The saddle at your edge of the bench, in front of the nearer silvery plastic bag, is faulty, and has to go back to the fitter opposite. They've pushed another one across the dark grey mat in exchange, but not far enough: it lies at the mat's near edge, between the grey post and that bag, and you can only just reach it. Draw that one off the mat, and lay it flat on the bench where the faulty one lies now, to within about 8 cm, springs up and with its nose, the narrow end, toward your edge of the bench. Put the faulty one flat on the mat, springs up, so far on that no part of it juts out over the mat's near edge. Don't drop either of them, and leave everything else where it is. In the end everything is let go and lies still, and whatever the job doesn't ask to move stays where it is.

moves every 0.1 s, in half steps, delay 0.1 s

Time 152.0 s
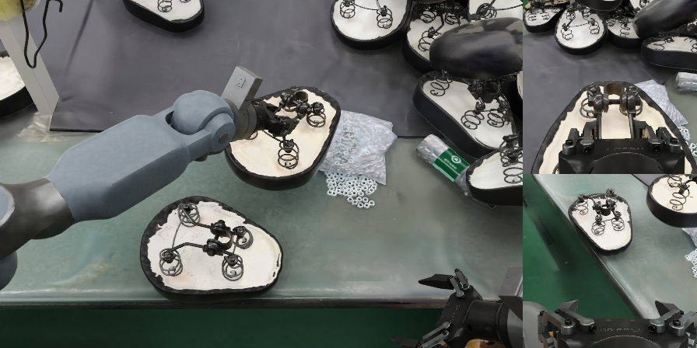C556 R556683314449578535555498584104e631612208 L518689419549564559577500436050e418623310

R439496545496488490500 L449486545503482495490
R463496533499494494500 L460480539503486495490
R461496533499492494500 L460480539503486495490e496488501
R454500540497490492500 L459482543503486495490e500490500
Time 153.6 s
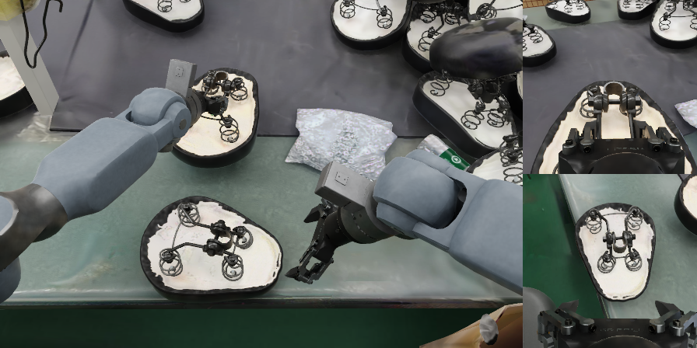C556 R513686341457589516532499595104e607590271 L476700443521564574596500472050e418628310

R445514534499494492500 L443496536503486495490
R441516532499494494500 L443496538504486497490
R438516531499494496500e413466551 L445496536504486497490
R438516531497496494500e403458549 L459498531506488497490
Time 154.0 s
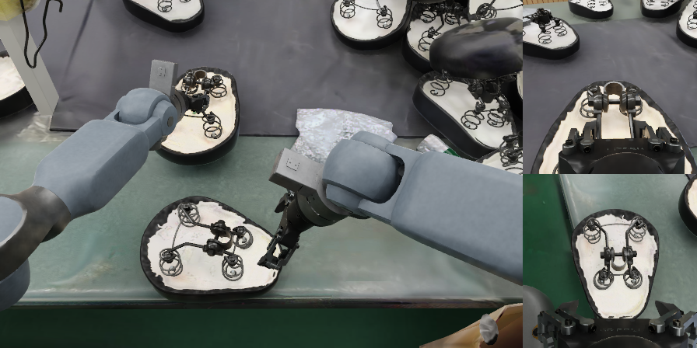C556 R500690346459590512527499596104e592586283 L464704448515564575598500481050e421631310

R445514538498496490500 L468500526506492497490
R445512536499494494500 L477500522504494497490
R467510522e441482520 L489492518
R472506517500498498500e441476514 L493490517
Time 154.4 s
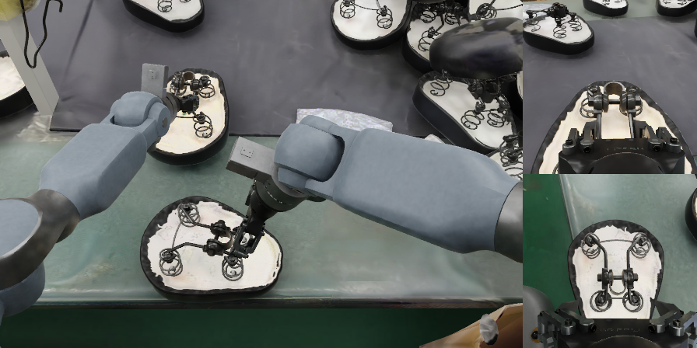C556 R489692352462592510524500597104e577582291 L459708451511564576599500485050e424633310

R477506520501498494500 L496490515
R471506519 L498492512
R478506514500498498500 L498494511
R482506511e463496508 L497496509
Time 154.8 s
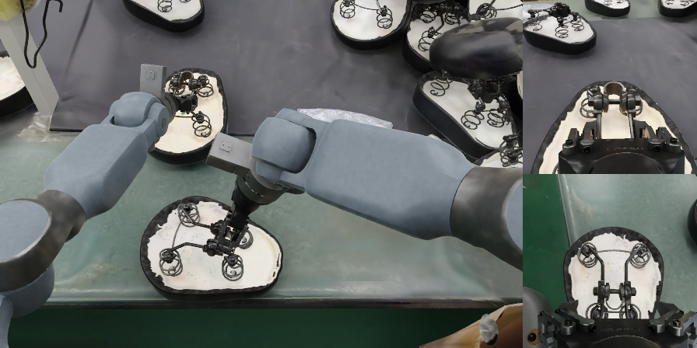C556 R484694355464593509522499597104e567580293 L458709452512563577599499485050e426634310

R485504509498498498500e464492506 L497496507
R493502509 L497498507
R494500511 L497500505
R493502507 L497502505
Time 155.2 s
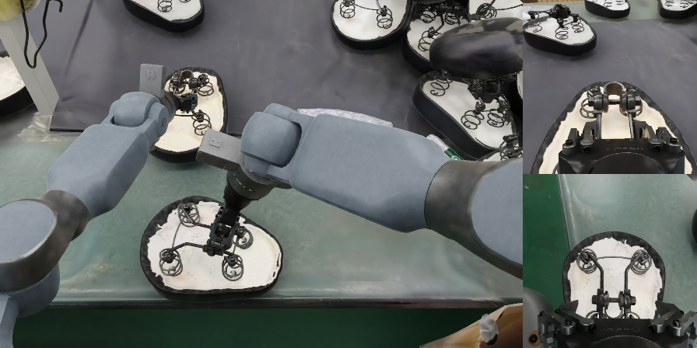C556 R481694357464593508521499598104e563580294 L458709453512562577599499485050e428635310

R490504504500498498500 L496502503
R490504504 L494504503
R492504503 L496504501
L496504501
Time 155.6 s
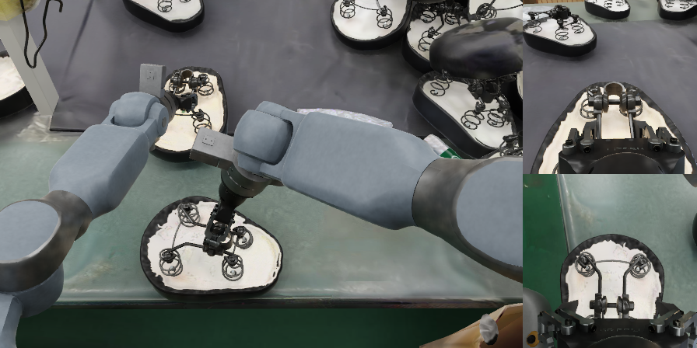C556 R479695357465593508521499598104e561581295 L458709453512562578599499485050e429635310

L496504501
L496502501500500500527
L496502499500500500527
L498502498500500500524
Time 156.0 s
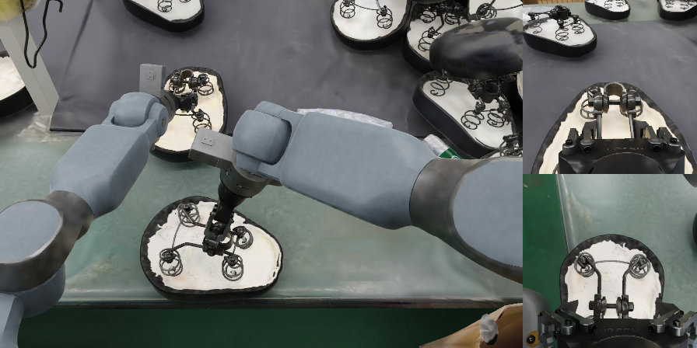C556 R479695358465593508521499598104e560581295 L458709454512562578599499485068e429635310

L500504498500500500508
L502504498
L504504497
L504504497
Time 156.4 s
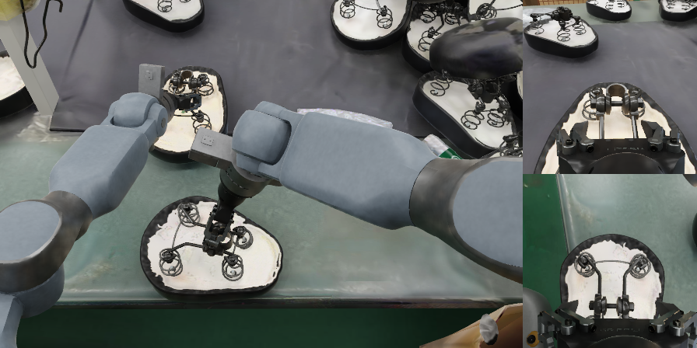C556 R479695357465593508521499598104e560581295 L457709454512561578599499486076e429635310

L502504498
L502504498
L502504498
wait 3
R492512499500500498482
R484524499500500498482
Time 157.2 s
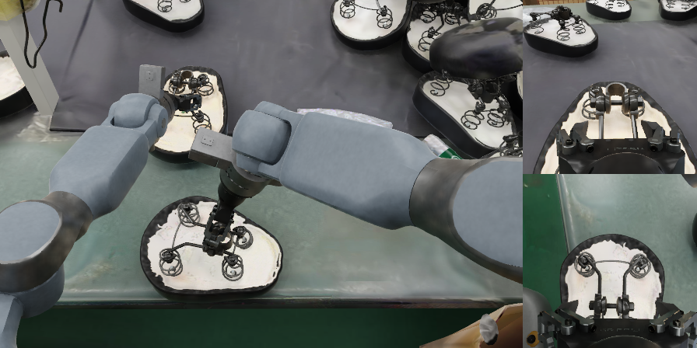C556 R479695358465593508521499598101e560581296 L457709454512561578599499486076e429636310

R473542498500500500479
R472546501500502502489
R475540498498502502494
R482530499
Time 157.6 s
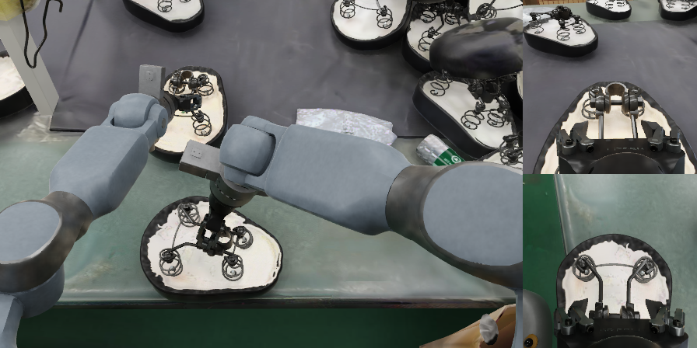C556 R474703357466594508521499598079e556586298 L457709454512561578599499485076e429636310

R487524504
R488522504
R490520504
R494516503
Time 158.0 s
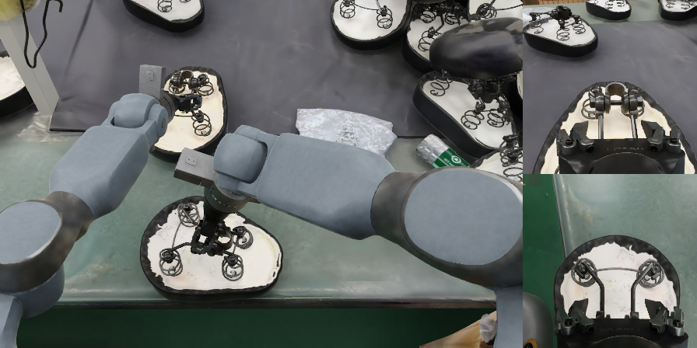C556 R471708357465593507521500598078e554590299 L457709454512561578599499485076e429636310

R498510502
R498510502
R496512503
R496516501
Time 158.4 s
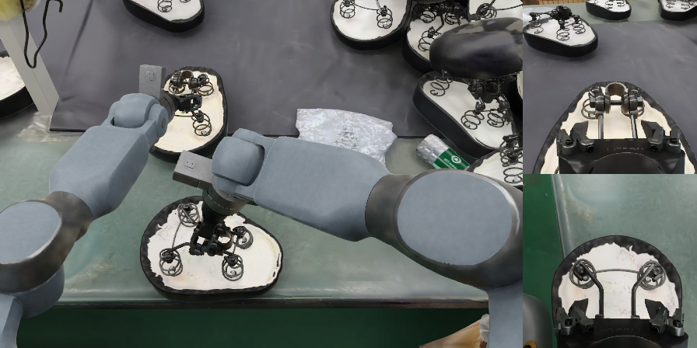C556 R470710357465593507521500598078e553592300 L457709454512561578599499485076e429636310

R496512503e505518503
R498506502502502500460e507514503
R498500502500502500460
R500498500500500500460
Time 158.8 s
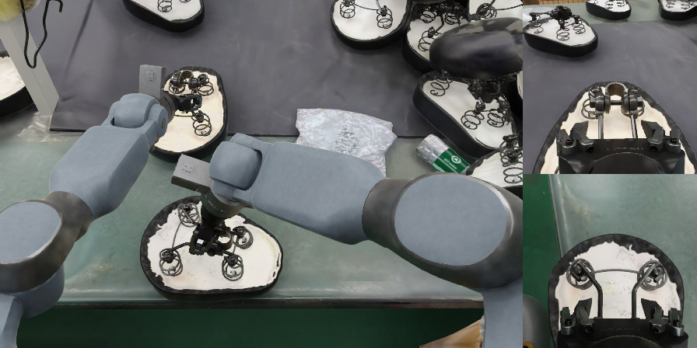C556 R470712358466594508522499598052e553594301 L457709454512561578599499485076e429636310

R500498498500500500460
R500498498500500500460
R498500498500500500460
hold
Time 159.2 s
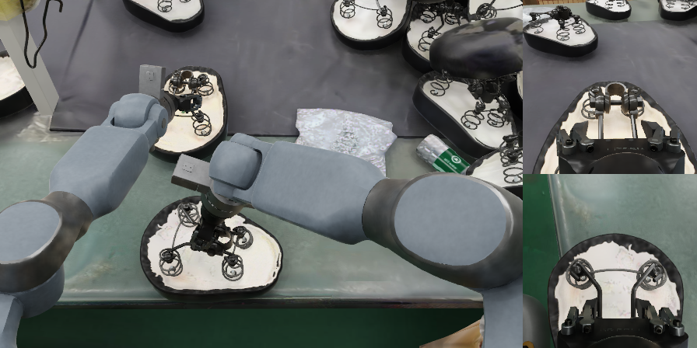C556 R470712358466594508522499598051e553594300 L457709454512561578599499485076e429636310

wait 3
R500488498
R500480498
R508462499500502502490
R513446504500506502490
R538446510502516502490
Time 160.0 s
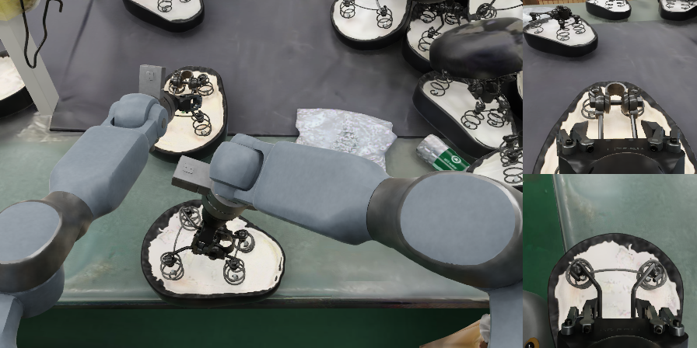C556 R473709356467594507524501597051e556592299 L457709454512561578599499485076e429636310

R554458509505522503490
R549474502502518502490
R546482498500516502490e534468482 L499492492
R551480500503520504490e535462478 L497484484
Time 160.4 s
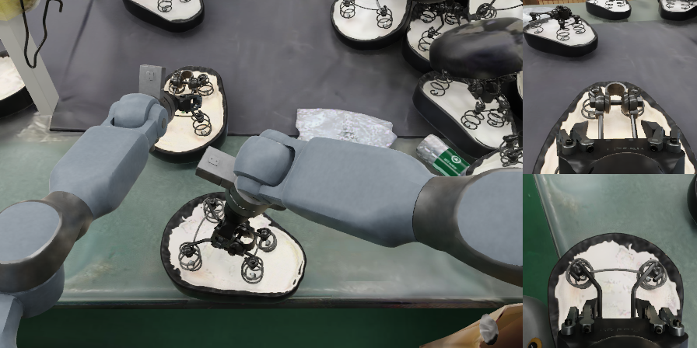C556 R483705355468594512537501593051e566587296 L457710453512562578599499486076e426635310

R572484506504524501490 L499476484
R578486507504526499490 L506462473502502498494
R569486499500526502490e536464472 L508458460502502498494
R564484497500524502490e526456471 L505454457
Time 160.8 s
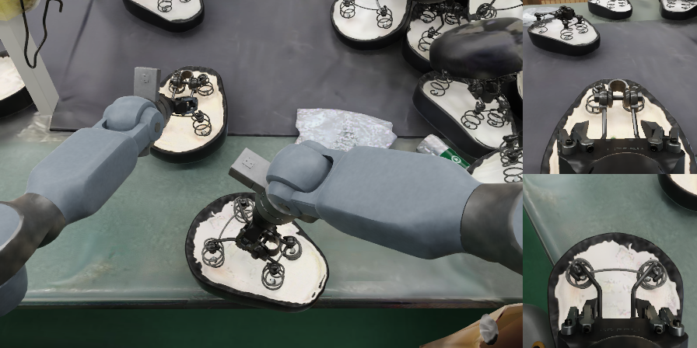C556 R498705354471594517554501584051e574582292 L454705447511562578599500487072e414632307

R570482505504524499490 L511462445506502497489
R572482508504526501490 L509470436510502496490
R567486503504524501490 L511480431510504498493
R563486502502524502490e513460471 L514494427510504498490
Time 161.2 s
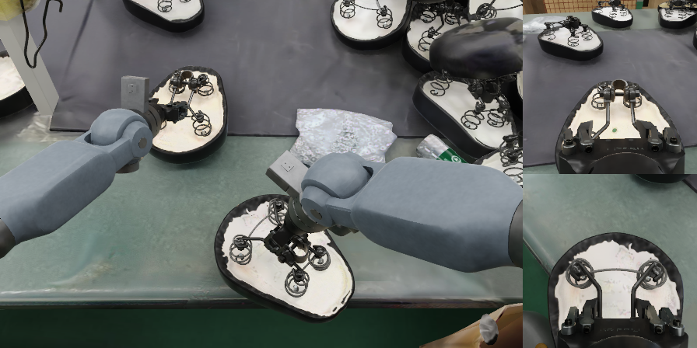C556 R513704353475594523568500574051e580577287 L453699436511558581599500487061e398631300

R561486504502526502490e504454473 L510502425512504496491e437528452
R560484508504524499490 L504510428510502496494e445532452
R556486509504526501490 L503522433508500497491
R552488506504526501490 L504526437510502498492
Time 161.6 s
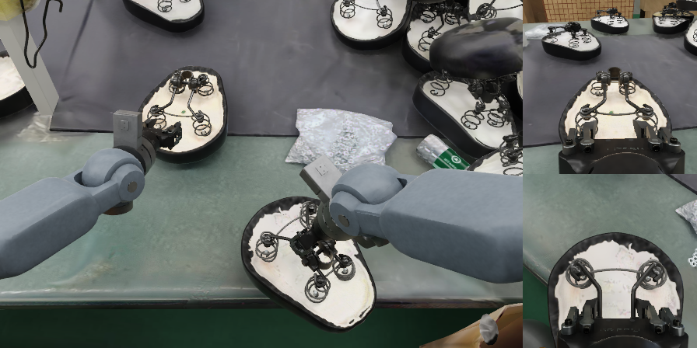C556 R526704352480594527580500560051e583572282 L453701422512551585599499486051e387635292

R548488506504526501490e503472481 L500534437510502498494
R554488507504530501490e499470480 L495550444510500498500
R562486508504532499490 L498558454510502498500
R548488508504524499490 L497550468506500499500e494536477
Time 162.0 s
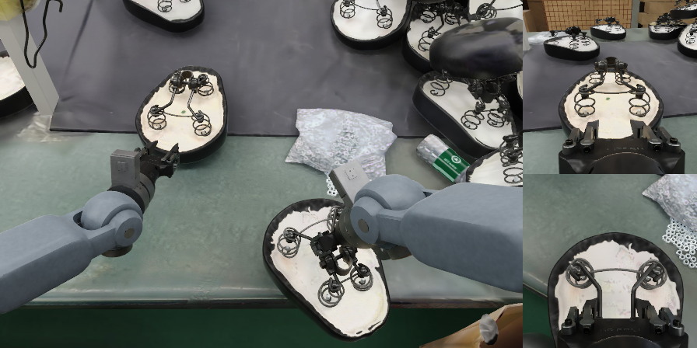C556 R537704350486594531591500541051e586569279 L453709412514544589599499485046e383639287

R546488508504524501490 L493554485506500499500e506544485
R552488508504530501490 L498558500510500496500
R550488510504524499490 L494556501506498499500
R546488508504522499490 L492542501504498501500
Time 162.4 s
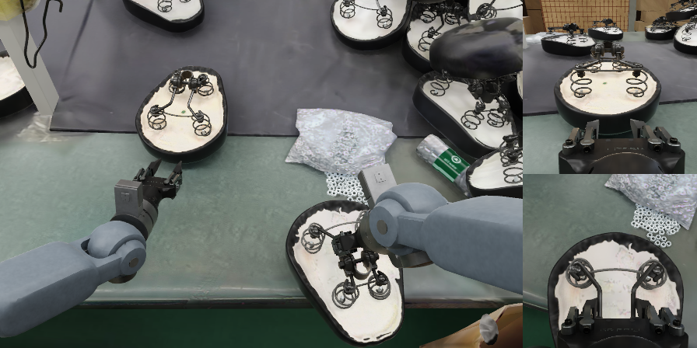C556 R547705349493594532597499525051e590569276 L452721409515541590599499484046e384646284

R542486509504524501490 L495522505
R546488510504524501490 L496522503504500499500
R530488511504516501490 L496516503
R522490510504512501490 L496508503
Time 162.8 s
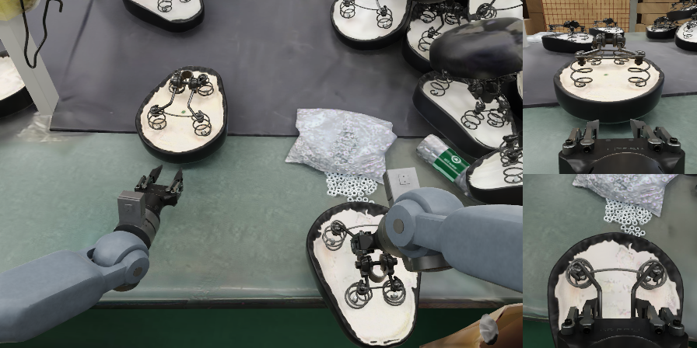C556 R555705348497594533599499510051e593569273 L452725410515538591599499485046e386649285

R520492513504512499490e525514490
R522492512504512499490e529518489
R514494512502508502490
R508492513504506501490
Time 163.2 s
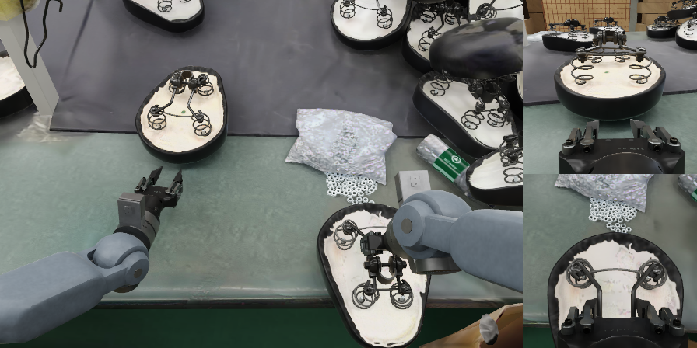C556 R558706348500594533600499503051e597572272 L452725410515538591599499485046e386650284

R511490514504508501490
R506490513504506501490e523516490
R506494511e525522492
R504496513504502501490
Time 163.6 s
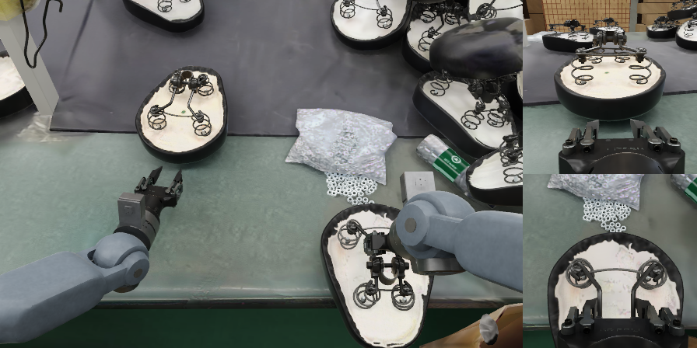C556 R560706348501594534600499500051e599573271 L452725410515538591599499485046e386650285

R502496514
R503492516
R501488518e510508496
R501488516e508506497
